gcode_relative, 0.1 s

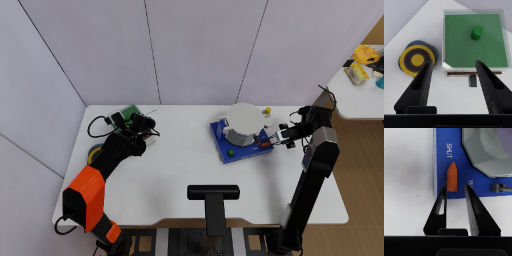R 385 -329 87, 9 60 -80, 92 25 29, 25. L 352 295 222, 64 46 -61, 59 -81 1, 60. Camera -81 49 943, 53 -2 -85, -1 -100 2

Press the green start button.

T1 G91 G1 X-4.8 Y5.5 Z1.7 A0.5 B0.7 C-4.2 S25.8
T2 G91 G1 X0.0 Y0.0 Z0.0 A0.0 B0.0 C0.0 S60.2
